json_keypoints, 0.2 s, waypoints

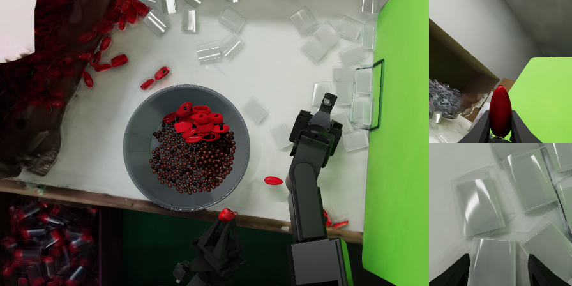R 685 -266 16, 48 -28 -83, -37 -92 11, 50. L 475 -44 226, 81 -20 55, -53 -63 56, 18. Camera 563 -22 1298, 6 0 -100, -2 -100 0
{"right": {"points": [627.6, -231.3, 116.1, 697.8, -233.0, 12.6, 672.0, -298.0, 20.1]}, "left": {"points": [377.4, -20.0, 159.9, 464.7, -55.5, 236.5, 484.8, -31.7, 215.4]}}

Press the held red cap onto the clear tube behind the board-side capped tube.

{"right": {"points": [630.4, -225.3, 115.1, 701.6, -226.9, 12.5, 676.8, -291.1, 19.6]}, "left": {"points": [377.5, -19.9, 159.7, 466.4, -53.5, 234.7, 483.1, -33.7, 217.2]}}
